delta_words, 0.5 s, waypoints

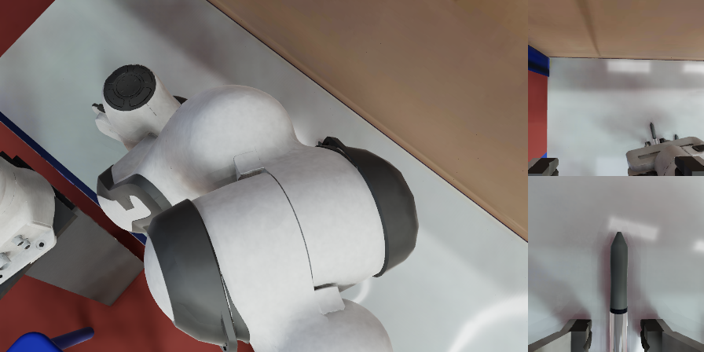R -171 1052 336, 0 100 0, 90 0 -44, 34. L -204 751 505, 1 100 1, 78 0 -62, 78. Camera 1063, 0 96 27, 100 0 0

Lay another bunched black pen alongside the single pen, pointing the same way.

R right 1 up 2 near 2 tipaway 0 close 6
